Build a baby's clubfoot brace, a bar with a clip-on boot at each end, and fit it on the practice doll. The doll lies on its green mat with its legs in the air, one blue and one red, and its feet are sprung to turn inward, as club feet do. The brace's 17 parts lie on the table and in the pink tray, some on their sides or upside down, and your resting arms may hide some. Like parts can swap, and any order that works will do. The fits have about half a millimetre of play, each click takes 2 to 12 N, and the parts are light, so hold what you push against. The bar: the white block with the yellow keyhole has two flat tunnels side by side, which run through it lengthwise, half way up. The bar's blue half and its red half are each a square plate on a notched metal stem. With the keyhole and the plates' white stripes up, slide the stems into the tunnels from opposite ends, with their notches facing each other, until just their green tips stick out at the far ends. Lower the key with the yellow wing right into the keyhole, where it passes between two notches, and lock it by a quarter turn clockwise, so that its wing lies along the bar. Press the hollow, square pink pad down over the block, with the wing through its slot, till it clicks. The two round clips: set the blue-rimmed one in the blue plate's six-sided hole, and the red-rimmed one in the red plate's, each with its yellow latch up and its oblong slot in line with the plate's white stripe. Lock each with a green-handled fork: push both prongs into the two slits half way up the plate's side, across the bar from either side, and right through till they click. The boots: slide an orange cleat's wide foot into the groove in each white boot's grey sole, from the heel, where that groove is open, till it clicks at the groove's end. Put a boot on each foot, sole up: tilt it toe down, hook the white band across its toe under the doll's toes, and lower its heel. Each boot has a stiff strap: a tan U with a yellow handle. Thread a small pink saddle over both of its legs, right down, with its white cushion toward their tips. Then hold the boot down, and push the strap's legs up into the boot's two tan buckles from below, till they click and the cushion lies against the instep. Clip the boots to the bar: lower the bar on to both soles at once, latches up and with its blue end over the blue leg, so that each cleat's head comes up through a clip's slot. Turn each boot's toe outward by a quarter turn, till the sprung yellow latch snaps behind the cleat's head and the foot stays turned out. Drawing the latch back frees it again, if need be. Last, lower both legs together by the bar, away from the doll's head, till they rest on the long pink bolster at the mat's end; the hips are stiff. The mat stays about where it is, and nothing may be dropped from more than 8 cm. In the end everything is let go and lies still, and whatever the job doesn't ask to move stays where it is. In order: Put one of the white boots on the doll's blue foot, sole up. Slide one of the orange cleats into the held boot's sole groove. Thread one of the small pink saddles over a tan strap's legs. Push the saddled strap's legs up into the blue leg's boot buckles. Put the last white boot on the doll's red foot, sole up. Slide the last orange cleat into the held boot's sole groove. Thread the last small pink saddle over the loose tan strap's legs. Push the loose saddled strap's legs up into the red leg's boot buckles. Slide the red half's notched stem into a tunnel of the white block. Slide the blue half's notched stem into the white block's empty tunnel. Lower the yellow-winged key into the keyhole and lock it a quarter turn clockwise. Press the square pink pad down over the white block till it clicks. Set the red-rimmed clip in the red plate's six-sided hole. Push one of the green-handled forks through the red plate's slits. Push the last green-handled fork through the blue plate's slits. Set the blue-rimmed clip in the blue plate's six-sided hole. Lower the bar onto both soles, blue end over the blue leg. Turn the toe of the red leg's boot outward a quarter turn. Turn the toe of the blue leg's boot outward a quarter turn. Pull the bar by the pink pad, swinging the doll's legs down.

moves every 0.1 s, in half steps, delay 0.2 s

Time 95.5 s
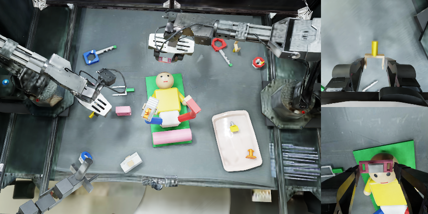C574 R505701353488599503599512490046 L443716308501600500421501561038

R505552536497496490490
R504548534497496492490
R504544529498498495490
R499538525499498497490
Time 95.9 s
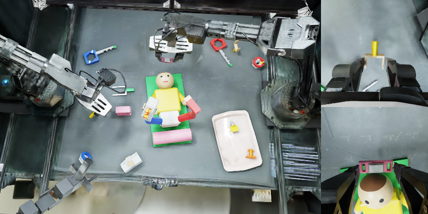C574 R508712359496600501600504492046 L443716308501600500421501561038

R496534520498498499490
R494518515
R491514512
R489514506
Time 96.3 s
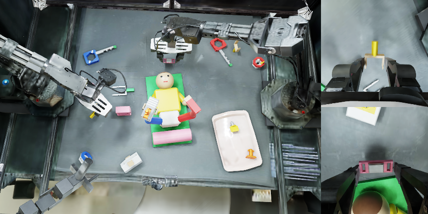C574 R510721362501600499600499493046 L443716308502600500421502561038

R492514505
R495510502500500500490
R496510500
R495510502
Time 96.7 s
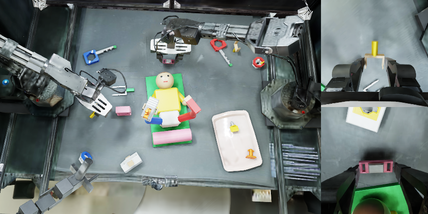C574 R510724363500600499600499494046 L443716308502600500421502561038

R492510503
R494510504
R495510502
R495504502
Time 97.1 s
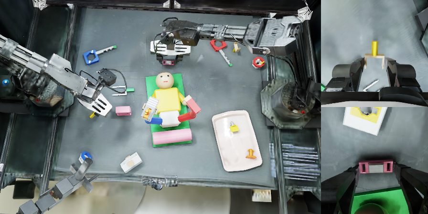C574 R510726363501600499600499494046 L443716308502600500421502561038

hold
hold
hold
hold
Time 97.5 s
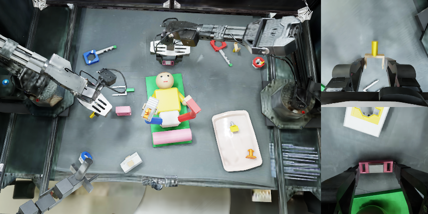C574 R509727363501600499600499493046 L443716308502600500421502561038

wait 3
R499500502500500500525 L524484499494512493490
R499498502500500500525 L549466496491524486490
R502500501500500500521 L548466497492518486490
L553462501493518484490
R504502500 L559454502493524480490
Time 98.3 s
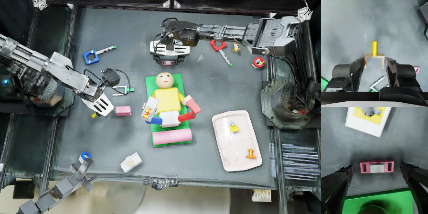C574 R509727363500600499600500493067 L448713307505600497426506567038

L550460504494520483490
R504502500 L551454507495520481490
R505500498 L559448508494524478490
R504500500 L550454509495518481490
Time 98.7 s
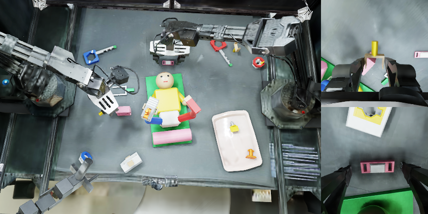C574 R509727363500600499600500493069 L456707307513599492437515577038

R504474500 L556444522493518480490
R504444501 L563432535491524475490
R502430505505502508500 L558432555483514478490
R493418512511504521500 L543442566477504487490
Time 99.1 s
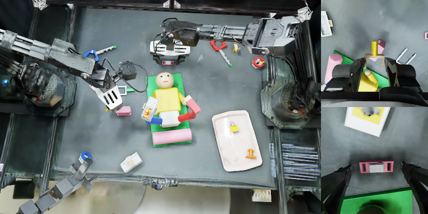C574 R510727363502600498600498493070 L465699309522597486452523584038

R492422514513506527500 L528452560476498491490
R502438518515510532500 L518458559471492493490
R505448519518510537500 L511462560464488493490
R505458521520512542500 L511458565460486487490
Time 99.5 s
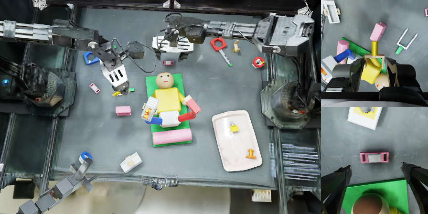C574 R510719364494600503599507492070 L472691319528592473457537582038

R499464523521512545500 L513454565460484482490
R498468523519510544500 L513448565465484475490
R496468522519508544500 L514442563467486470490
R496466522519510546500 L515440566473486466490
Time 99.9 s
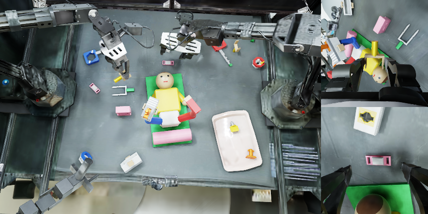C574 R511715367472595514595530487070 L473685330536582456454557568038

R495466519517508545500 L516438569476486463490
R494470515512504530500 L512454547485490473490
R497466514511506532500 L514456546486490471490
R498464510511506537500 L521452551485492466490
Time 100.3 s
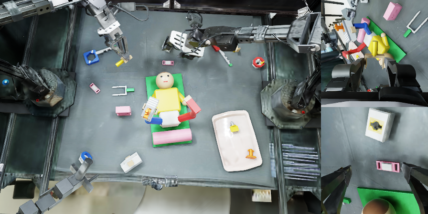C574 R511713369451584524584553486070 L475677342553567447461574554038

R498466510512504530500 L516460547489492474490
R502466507510504530500 L522462554488490472490
R504460506512504535500 L531460557485490466490
R502462505510502530500 L526466549489492472490
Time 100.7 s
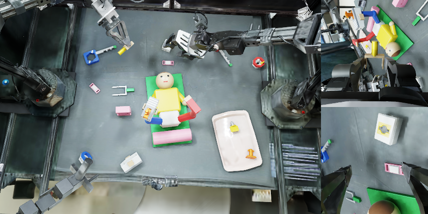C574 R511711371439573529573567487070 L477671350564554445469583546038

R505462504510502530500 L536474551487492473490
R508460501509502531500 L550482554483492472490
R506460500510502530500 L548484549484494475490
R509458499509502531500 L552494544485494479490
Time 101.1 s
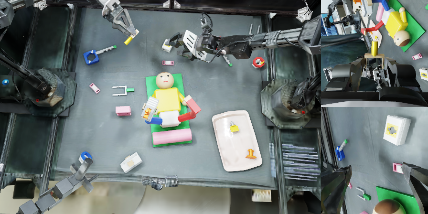C574 R512707371428560534561579489070 L483668358573539444480591537038

R513456499508502533500 L559504540484494481490
R512458496507502531500 L559508531483496483490
R512454496509500531500 L560514528485496483490
R513454494508500533500 L563520525485496483490
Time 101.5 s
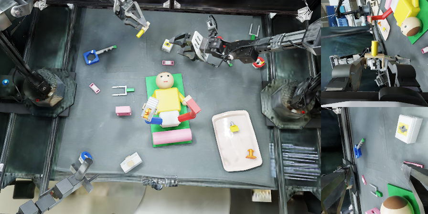C574 R514702370419545537545589491070 L492671366578526443487596525038

R514456497507500531500 L556518522487496484490
R512460496507500531500 L556522522486496486490
R510464495507500531500 L554522521487496484490
R508470495506500528500 L549522517488494487490
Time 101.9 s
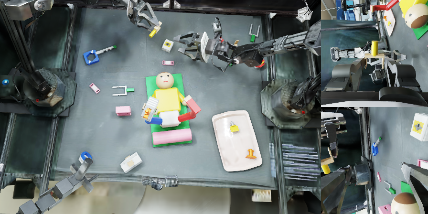C574 R516696369412528538529596495070 L502678370580516443491599514038

R508488497502500516500 L532504510494496489490
R506490500501500513500 L526500510495496490490
R506492500501500513500 L524500509498496489490
R506492500501500513500 L522502509498496489490
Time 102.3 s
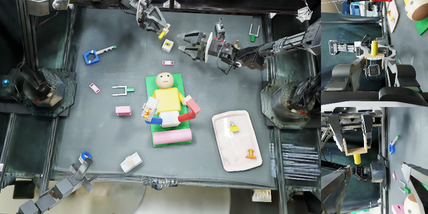C574 R517690368409514538514599497070 L509685373582508444494600506038

R507494498502500511500 L521498506497496490490
R504496500503500510500 L517494507499498491490
R506498500502500507500 L515488506502498490490
R506498502 L513488505501498492490
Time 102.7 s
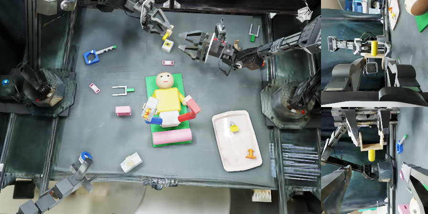C574 R518688367408506538506600498070 L512689374583505445495600502038

R506498500500500504500 L514486503500498489490
R506500500502500507500 L514488503499498491490
R504500500 L510484502501498492490
R504502501 L506478502503498493490
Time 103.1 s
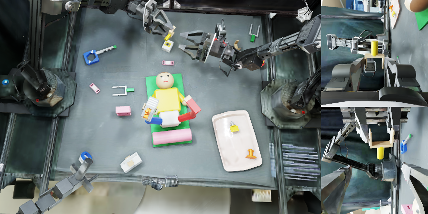C574 R518687367407502537502600499070 L514691375584503446496600500038

R504504501 L503476503504498491490
R504506501 L504476501504498491490
R504502501 L504476501505498493490
R504502501 L504474501505500493490
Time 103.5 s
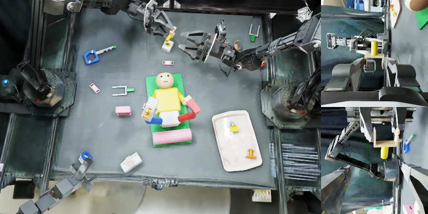C574 R518687367407500537499600499070 L515692375584502446496600499038

R504504501 L502474501505500493490
R504502501 L502474501503500493490
R504504501 L500476500503500493490
R503504499 L502476501503500493490
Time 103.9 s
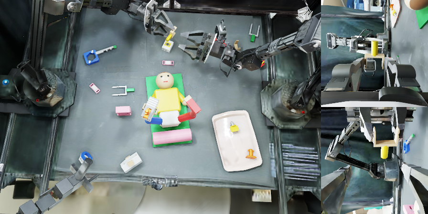C574 R519687367407500537499600499070 L515692375584502446497600499038

R503504499 L502476501503498493490
R503504499 L502476501505498493490
R503504499 L502474501505498493490
R504504501 L500474500505498493490
R503502499 L500476500503500493490
R504504501 L501474498503500493490
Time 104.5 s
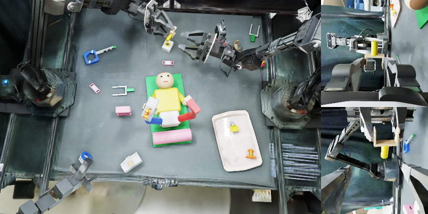C574 R519687367407500537499600499070 L515692376584502446497600499038

L501474498505500493490
R504502501 L502474501505498493490
R503504499 L502476501505498493490
R503502499 L500476500503500493490
R504502501 L501474498503500493490
R503504499 L501474498503500493490
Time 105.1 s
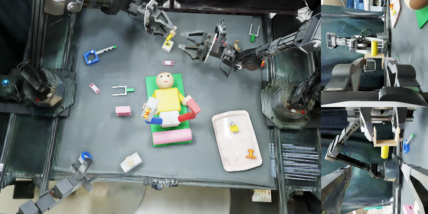C574 R519687367407500537499600499070 L515692376584502446496600499038

L500474500505500493490
R504502501 L502474501505498493490
R503506499 L502476501503498493490
R504502501 L502472501505498493490
R504504501 L501476498503500493490
R504504501 L501476498503500493490
R487514506499502502464 L501474498505500493490
R473524509500504506464 L500474500505500493490
R469520507502502507477 L500476500505498493490
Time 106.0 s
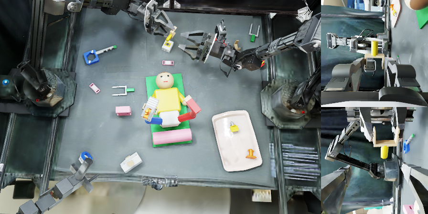C574 R519688367407500537500600499063 L515692376584502446497600499038

R466508504502500505495 L502474501505498493490
R468502505 L502474501505498493490
R470500505503500503500 L501474498503500493490
R476498501 L501474498503500493490
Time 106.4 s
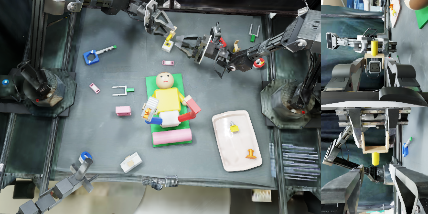C574 R515692370408498539497600498034 L515692376584502446496600499038

R478496502 L500474500503500493490
R478494502 L500474500503500493490
R477496499 L501474503505498493490
R478494502 L502474501505498493490
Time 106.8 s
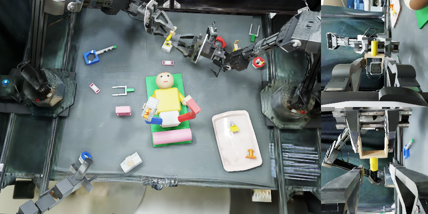C574 R512692371408497540496600498034 L515692375584502446497600499038

R478494500 L502476501503498493490
R484494498 L502474501503500493490
R488494498 L500476500503498493490
R491494495 L501474498505500493490
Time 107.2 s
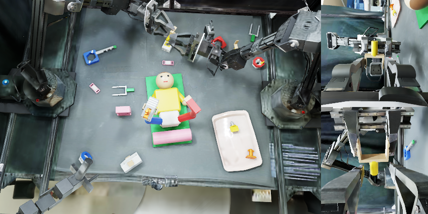C574 R509692372408497540496600498034 L515692376584502446497600499038

R493494495 L500474500505500493490
R491494495 L501474498505500493490
R491494495 L501476503503498493490
R493494495 L501476498503500493490
R493494495 L500476500505500493490
R493496495 L500474500505500493490
R493494495 L500474500505500493490
R491494495 L502476501503498493490
R491492495 L502474501503498493490
R491494495 L502476501503498493490
R493492497 L500474500505500493490
R493492497 L500476500505498493490
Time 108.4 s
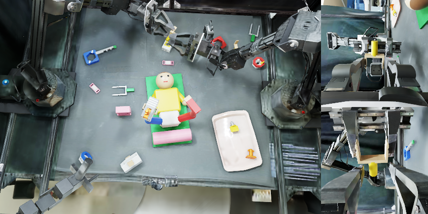C574 R509692372408498540496600498034 L515692375584502446497600499038

R491492495 L500476500505500493490
R490490494 L500476500505500493490
R488490491 L502474501503498493490
R488488493 L502476501503498493490
R490488494 L502476501503498493490
R491486496 L501476498505500493490
R491488495 L501476498505500493490
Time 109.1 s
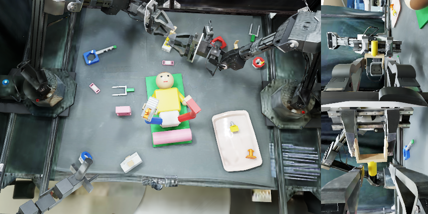C574 R508692372408498540497600497034 L515692376584502446497600499038

R493486497 L501476498505500493490
R493488495 L500474500505500493490
R495490496 L500474500505500493490
R495490496 L502474501503498493490
